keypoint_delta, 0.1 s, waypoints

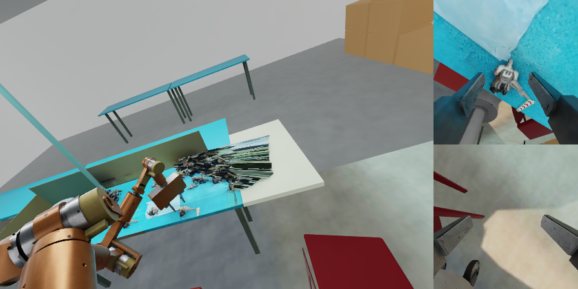R 532 929 -62, 26 90 34, 78 1 -63, 84. L -425 657 582, -1 100 0, 71 0 71, 51. Base. Head 43 41. Camera 698, -19 54 82, 94 33 0

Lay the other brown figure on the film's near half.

R500500500500500499500500500 L500522501497500494503500502 B500500500 E498500
